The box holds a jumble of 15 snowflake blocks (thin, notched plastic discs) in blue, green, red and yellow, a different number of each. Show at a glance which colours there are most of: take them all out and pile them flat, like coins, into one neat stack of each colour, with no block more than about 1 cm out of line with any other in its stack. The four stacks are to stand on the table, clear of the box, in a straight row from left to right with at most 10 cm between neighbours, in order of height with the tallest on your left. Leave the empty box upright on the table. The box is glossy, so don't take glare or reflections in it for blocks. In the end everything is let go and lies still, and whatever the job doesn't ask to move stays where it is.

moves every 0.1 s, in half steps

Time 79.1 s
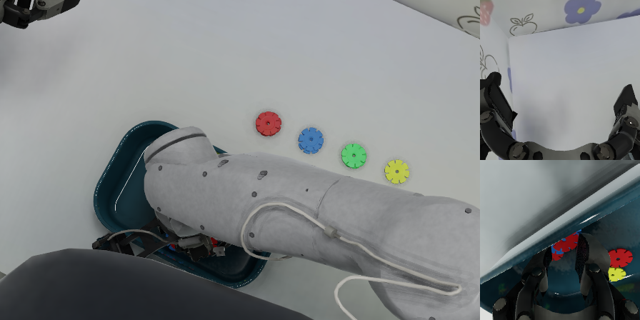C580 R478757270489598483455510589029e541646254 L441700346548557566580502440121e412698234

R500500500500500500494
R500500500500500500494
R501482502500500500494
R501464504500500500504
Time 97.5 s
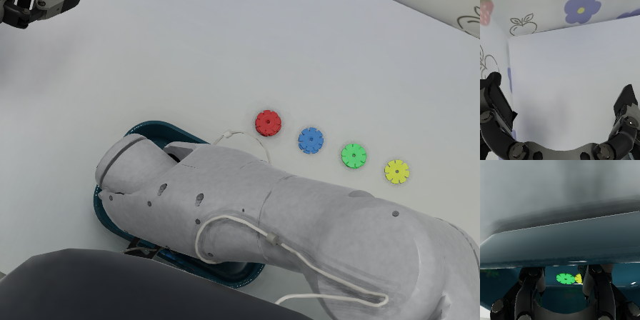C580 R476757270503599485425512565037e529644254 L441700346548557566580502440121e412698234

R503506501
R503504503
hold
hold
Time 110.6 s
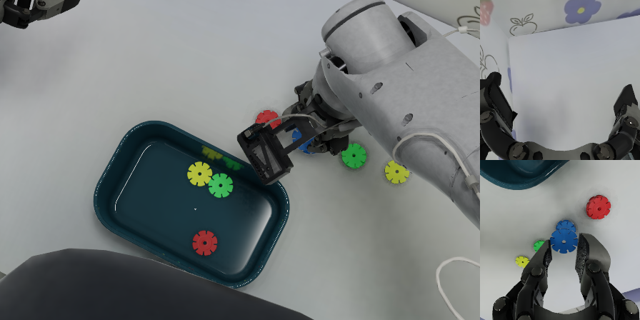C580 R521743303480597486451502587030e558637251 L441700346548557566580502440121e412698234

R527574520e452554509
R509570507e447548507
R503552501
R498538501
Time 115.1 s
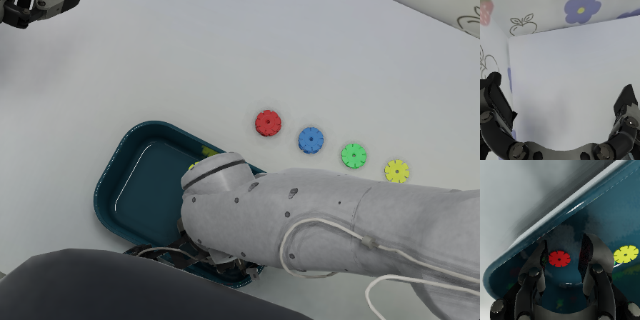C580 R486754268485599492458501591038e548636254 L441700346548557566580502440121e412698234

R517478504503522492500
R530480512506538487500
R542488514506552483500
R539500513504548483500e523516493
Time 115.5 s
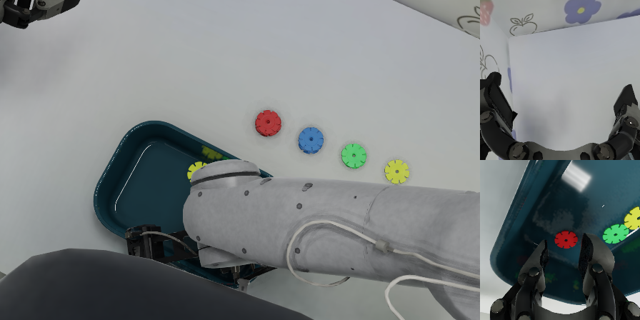C580 R493751270495600499487500599038e550634253 L441700346548557566580502440121e412698234

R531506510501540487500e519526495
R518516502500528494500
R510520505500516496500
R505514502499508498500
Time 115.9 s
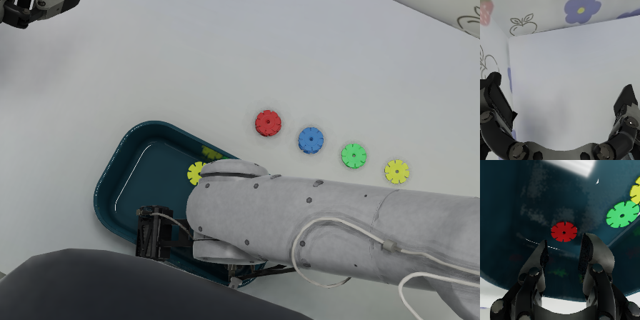C580 R496754272500600500505500600038e552638253 L441700346548557566580502440121e412698234

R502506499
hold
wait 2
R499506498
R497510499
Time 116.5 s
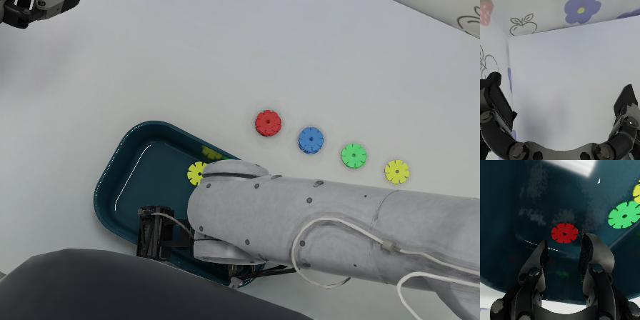C580 R496755271500600500505500600038e552639253 L441700346548557566580502440121e412698234

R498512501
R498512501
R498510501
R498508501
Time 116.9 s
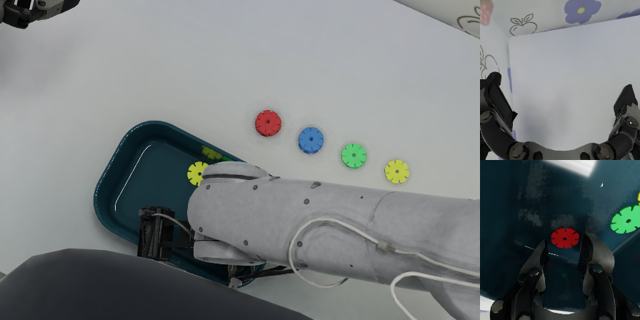C580 R496757271500600500506500600038e552641253 L441700346548557566580502440121e412698234

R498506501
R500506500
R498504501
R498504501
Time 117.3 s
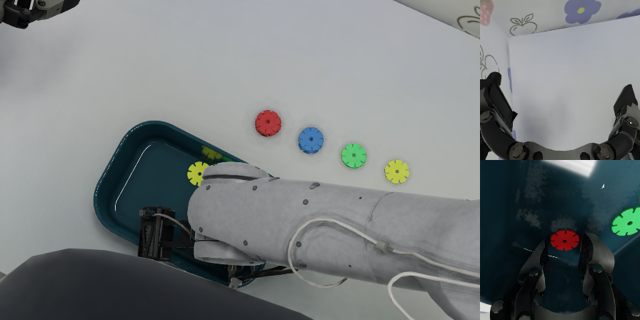C580 R496758271500600500506500600038e551641253 L441700346548557566580502440121e412698234

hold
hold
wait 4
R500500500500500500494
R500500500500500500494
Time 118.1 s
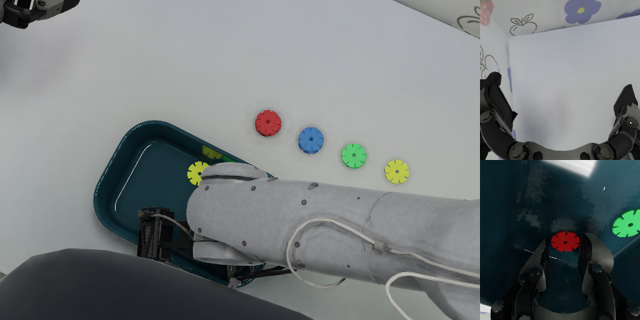C580 R496758271500600500505500600035e551641253 L441700346548557566580502440121e412698234

R501500502500500500488
R501500502500500500488
R503500501502500499488
R503500501502500499494
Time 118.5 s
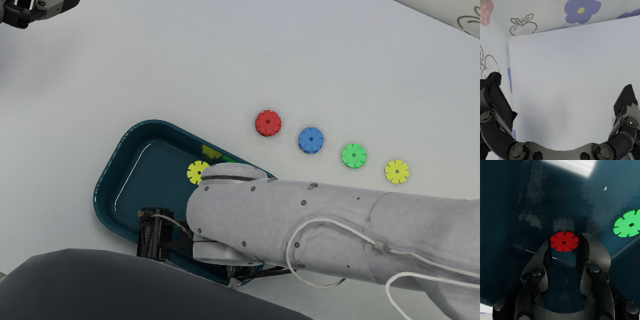C580 R496758271500600500505500600030e551641253 L441700346548557566580502440121e412698234

R503500501500502500494
R503480501500502500494
R502460499500500500504
R501424504
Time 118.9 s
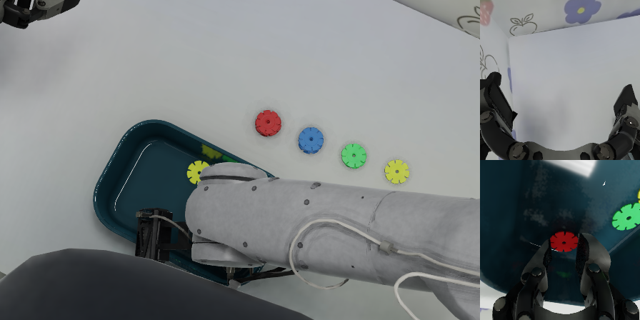C580 R496755271500600500505500600030e552639253 L441700346548557566580502440121e412698234

R502398506
R501404508
R503422507e531466491
R504458505e522490492
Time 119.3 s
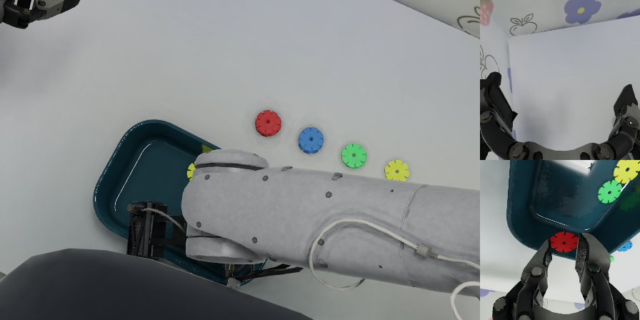C580 R496737271500600500505500600030e557629252 L441700346548557566580502440121e412698234

R500484504
hold
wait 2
R508498521
R512498538500496500500
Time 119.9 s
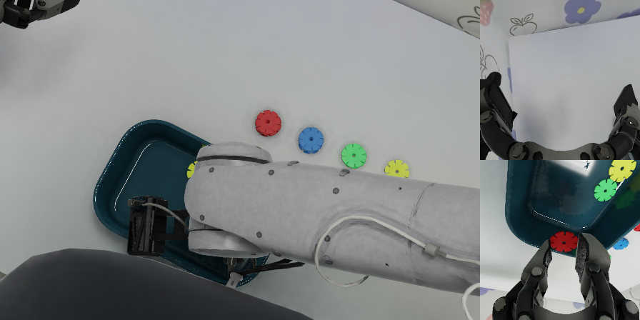C580 R497736273500600499504501600030e558628251 L441700346548557566580502440121e412698234

R523496577500482500500
R530496602500468500500
R536498623504458499500
R537500625502446499500e473534508
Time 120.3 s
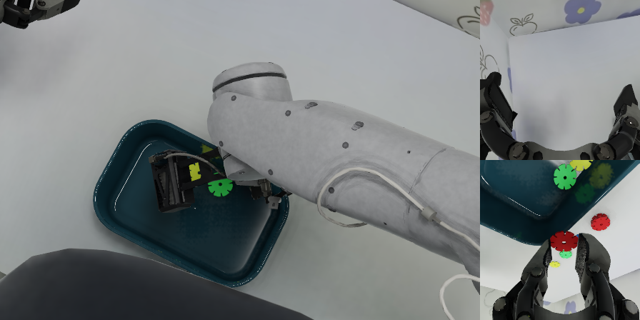C580 R503735294500600499474501597030e555630252 L441700346548557566580502440121e412698234

R530522608499454498500e467556508
R521544590498466501500
R506564551499480503500
R506574528501492497500
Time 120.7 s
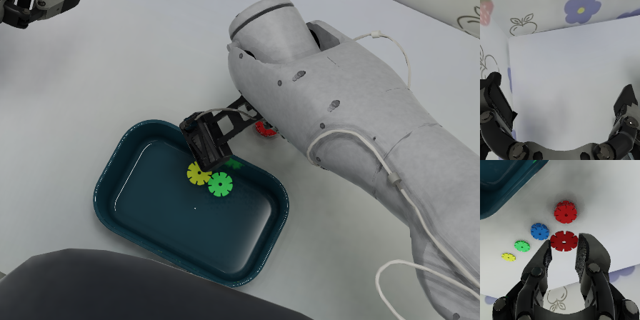C580 R508741310500600500454500589030e547639254 L441700346548557566580502440121e412698234

R497572503
R496560500
R495544498
R497534497e474514499
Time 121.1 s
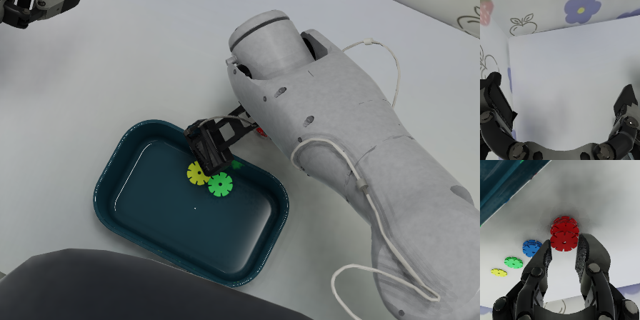C580 R508753311501600499453501588030e541648253 L441700346548557566580502440121e412698234

R495518498e481502501
R501506502
hold
hold
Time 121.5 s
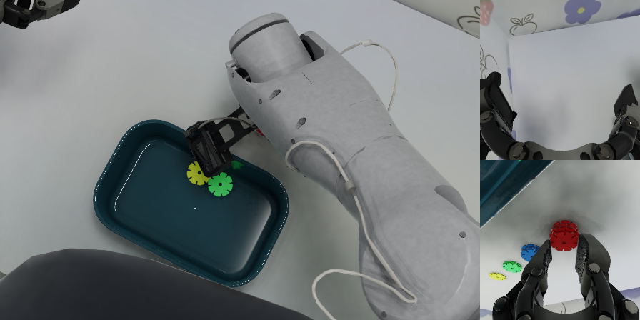C580 R508755311501600499453501588030e539648253 L441700346548557566580502440121e412698234

R497502497
R497502497
hold
hold
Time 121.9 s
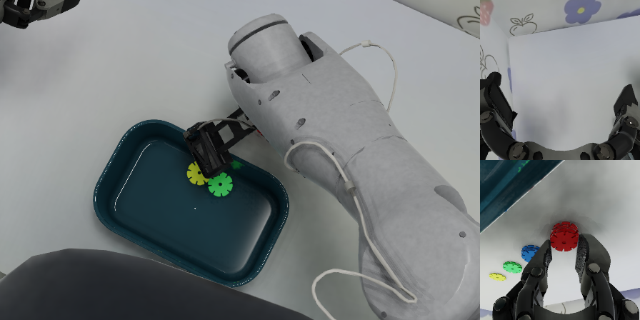C580 R508756311501600499453501588030e539648253 L441700346548557566580502440121e412698234

hold
R500500500500500500514
R500500500500500500508
hold
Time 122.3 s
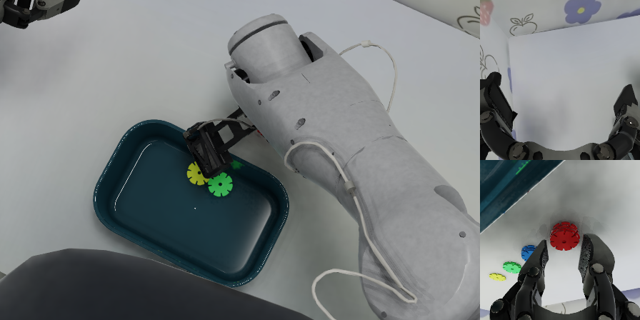C580 R508756311501600499453501588038e539648253 L441700346548557566580502440121e412698234

hold
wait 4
R497472499500498500500
R497446497500494500500
R491416488502470499500
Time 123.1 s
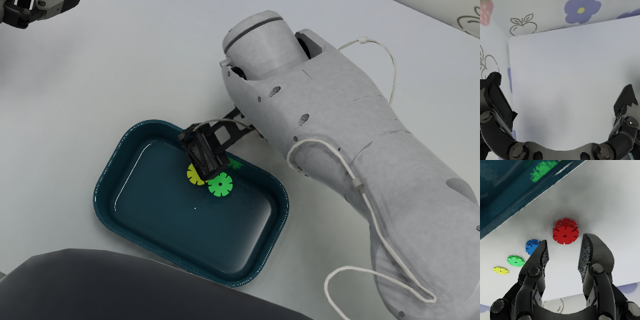C580 R507749309501600499447501585038e541642254 L441700346548557566580502440121e412698234

R484402474503446497500
R468424454505434496500
R462452444507432497500e489408498
R455474431504430499500e477422496
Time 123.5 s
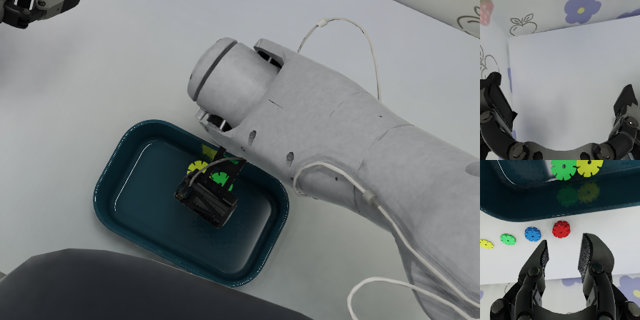C580 R499737299501600504415499552038e543625254 L441700346548557566580502440121e412698234

R463482435506428493500
R459516436505432496500
R459546436506434498500
R477572462503458497500
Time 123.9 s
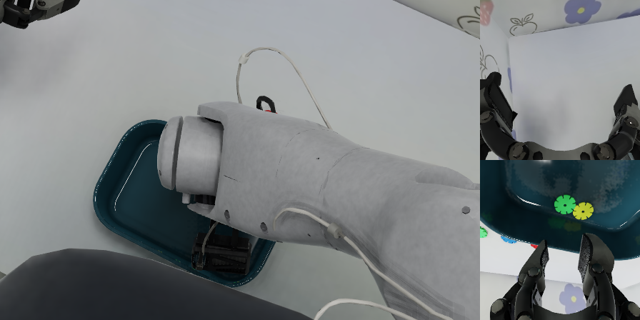C580 R491741288500600509400499508038e538621254 L441700346548557566580502440121e412698234

R492586479497482499500e495578508
R499570498e510578505
R500554496
R498526501
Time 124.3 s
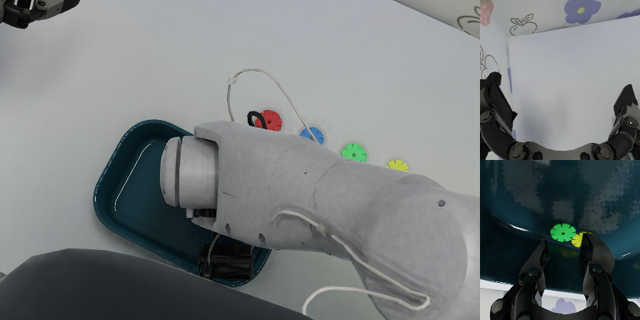C580 R491754287500600509400500502038e537632255 L441700346548557566580502440121e412698234

R502508499
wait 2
R498504501
R498510501
R498512501
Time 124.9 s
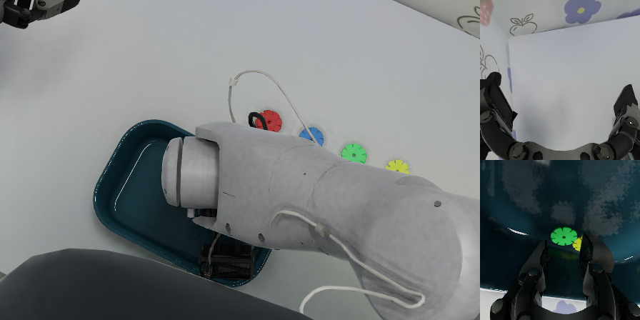C580 R491755288500600508400499503038e537634255 L441700346548557566580502440121e412698234

R499514498e512524498
R500510500e516524498
R499510498
R501506502
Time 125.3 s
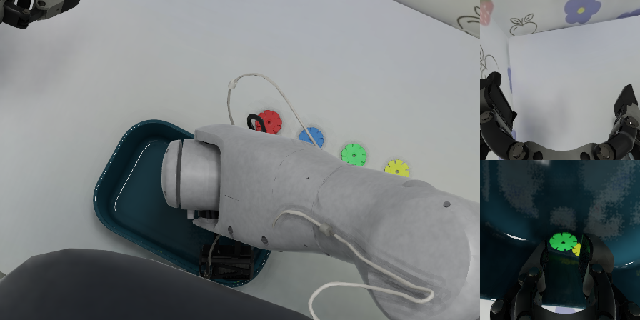C580 R491757287500600508400500502038e538637255 L441700346548557566580502440121e412698234

R500506500
R500504500
R503504501
Re510510498
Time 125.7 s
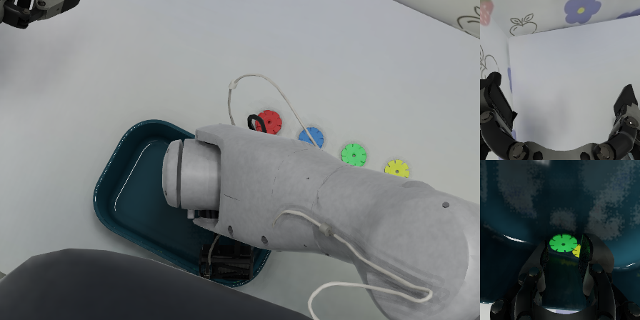C580 R491758288500600509400500502038e538638255 L441700346548557566580502440121e412698234

Re510510498
hold
hold
hold
R501500502502502499494
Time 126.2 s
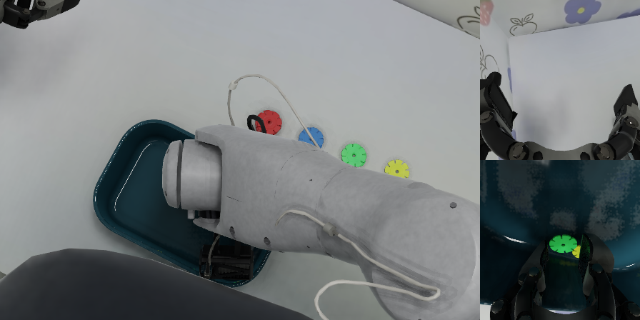C580 R490758287500600508400499502038e539639255 L441700346548557566580502440121e412698234

R500500500502500499494
R499500498500500500488
R499500498500500500488
R500500500500500500488
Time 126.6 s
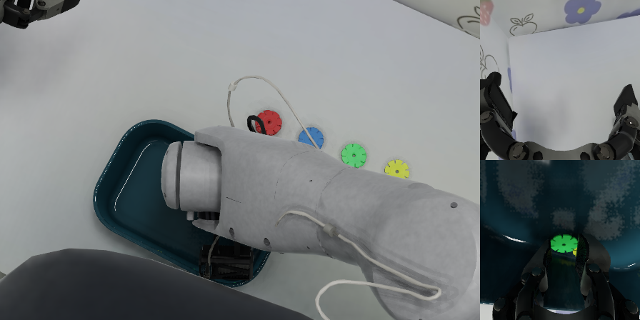C580 R491758288500600509400500502030e540639255 L441700346548557566580502440121e412698234

R500500500500500500494
R500500500500500500494
R499480496500500500494
R497460493500500500504
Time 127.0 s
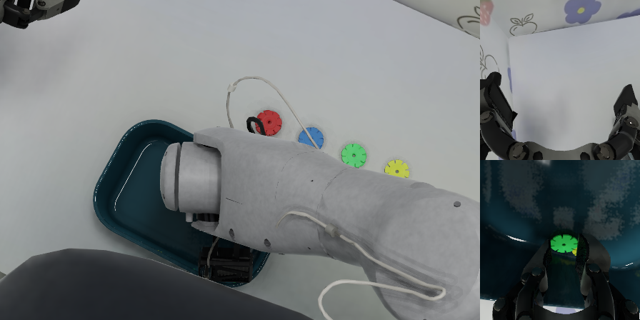C580 R491757287500600509400500502030e540638255 L441700346548557566580502440121e412698234

R495426491
R495400487
R494404489
R495422493
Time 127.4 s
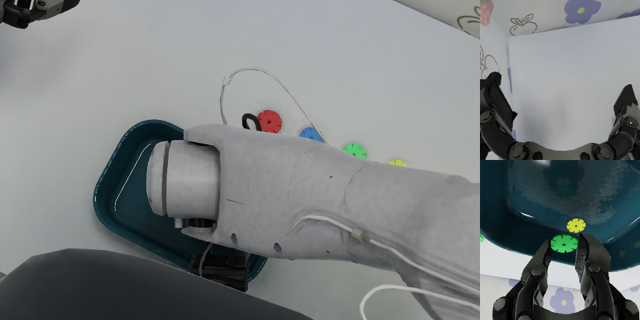C580 R489739283500600509400500502030e544626254 L441700346548557566580502440121e412698234

R499458498
R499486503e495478498
Re491488499
hold
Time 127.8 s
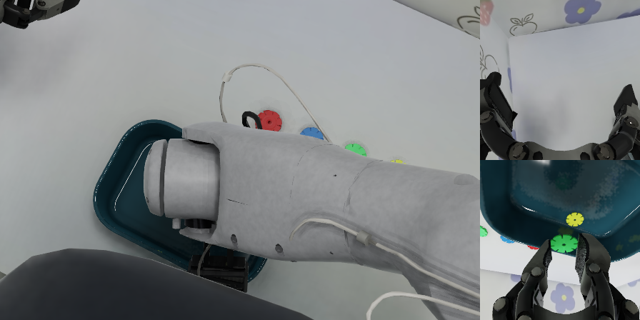C580 R489736283500600509400500503030e545622254 L441700346548557566580502440121e412698234

hold
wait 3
R522500507
R545500513500504500500
R592500527499518498500
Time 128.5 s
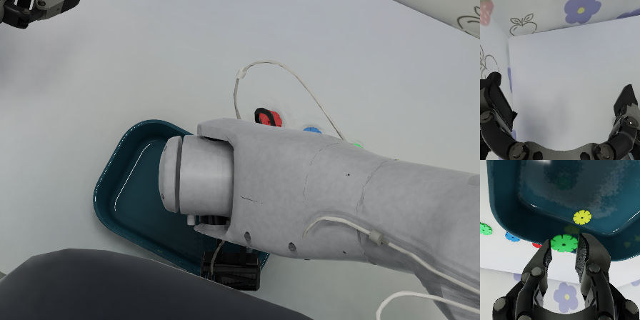C580 R492736284500600509400500503030e547621254 L441700346548557566580502440121e412698234

R621500538500528500500e556476483
R640500543500540500500e562478479
R647500545501546497500
R637514545501544497500
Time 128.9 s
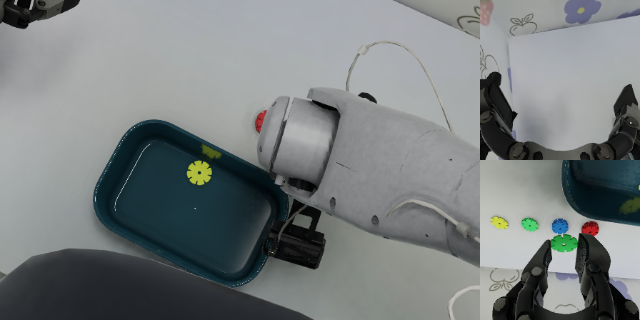C580 R521737293503600509405500531030e559618250 L441700346548557566580502440121e412698234

R626528540499538498500
R586558523498524501500
R556578513500514500500
R525580499498506501500
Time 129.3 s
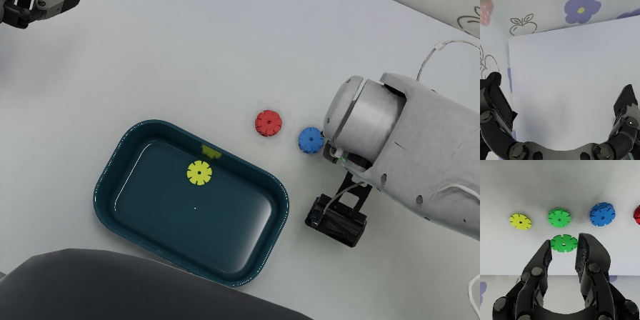C580 R536746298504600509410500545030e565625248 L441700346548557566580502440121e412698234

R512570498
R501552497
R500540494
R499522496
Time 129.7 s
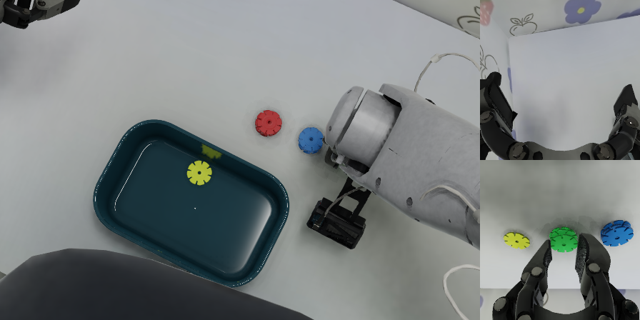C580 R538757298504600508411500545030e563634250 L441700346548557566580502440121e412698234

R499508498
hold
hold
hold
R500502500500500500514
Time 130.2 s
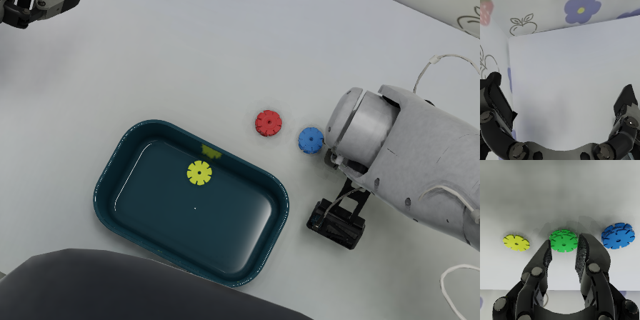C580 R538757298504600508411500546031e563634250 L441700346548557566580502440121e412698234

R499502498500500500508
hold
hold
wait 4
R500476500
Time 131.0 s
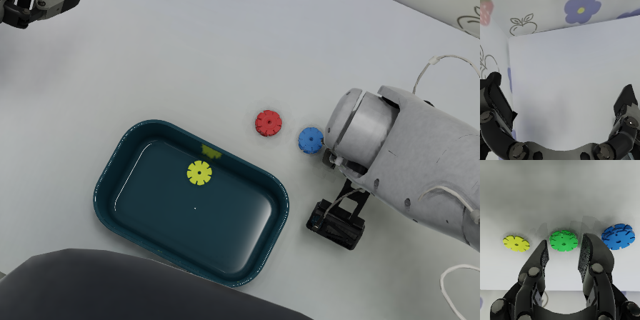C580 R537757297504600508411500545038e563633249 L441700346548557566580502440121e412698234

R497450499
R482412503502498499500
R464388501502494499500
R419406496503488501500
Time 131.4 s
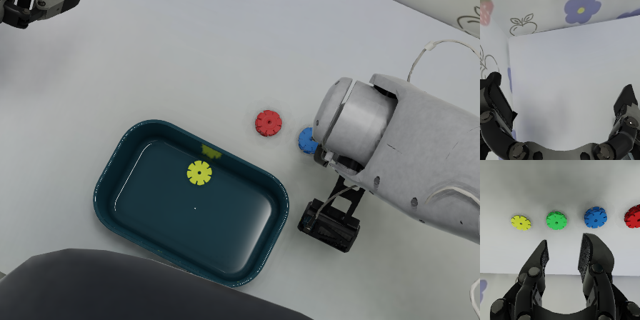C580 R532741296505600508410501543038e563622249 L441700346548557566580502440121e412698234

R389434488503484501500
R364466479500480500500
R359484478500480500500e409486526
R357498477499480503500e400498525
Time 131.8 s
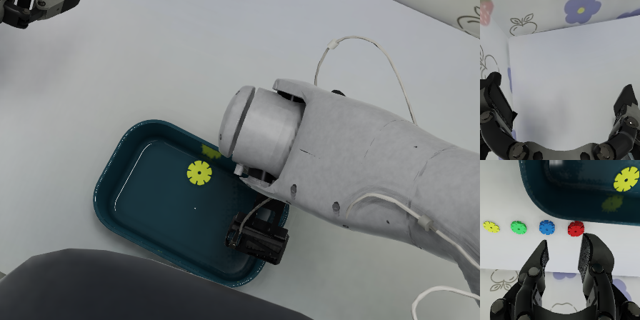C580 R505735292503600508405500532038e551619252 L441700346548557566580502440121e412698234

R363504481502478499500
R385536490502484499500
R401568492500490500500
R448582503
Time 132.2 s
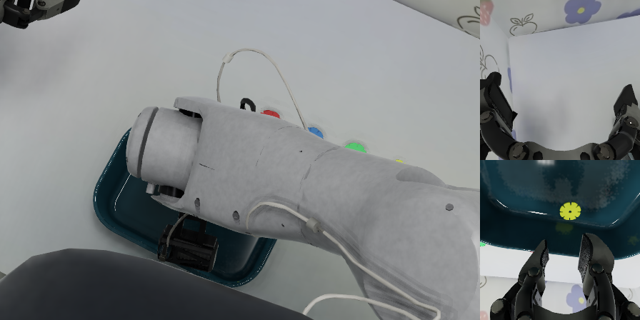C580 R486741291502600509403500524038e535626255 L441700346548557566580502440121e412698234

R479580506
R498562507
R500546504
R499524503e501528497
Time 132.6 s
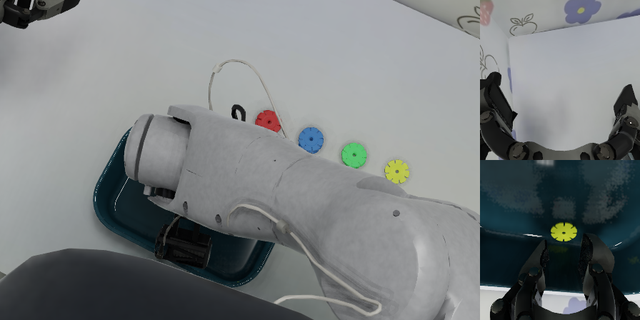C580 R483754292502600509403500523038e530636255 L441700346548557566580502440121e412698234

R500508500e506516500
hold
hold
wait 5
R501504502
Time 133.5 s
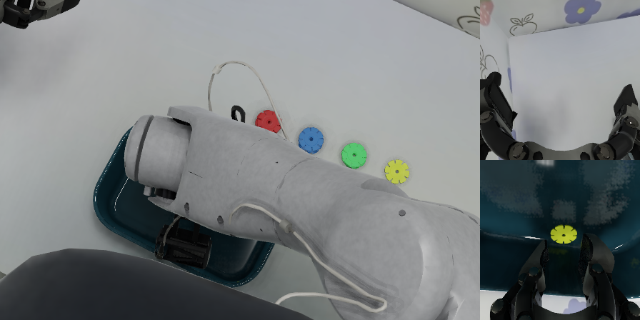C580 R483755292502600509403500523038e531638255 L441700346548557566580502440121e412698234

R501508504498498501500
R501512502
R501512502
R497510499
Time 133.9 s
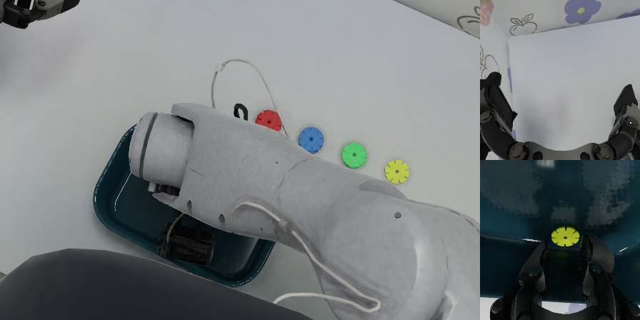C580 R484757293502600508403500523038e530640255 L441700346548557566580502440121e412698234

R497508499e506516498
R497506499e508516499
R497506497
R500504500
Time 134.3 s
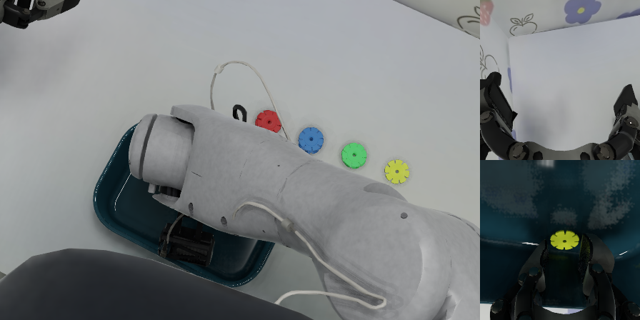C580 R483758293502600508402500522038e531642254 L441700346548557566580502440121e412698234

R500504500
hold
hold
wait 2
R500500500500500500494
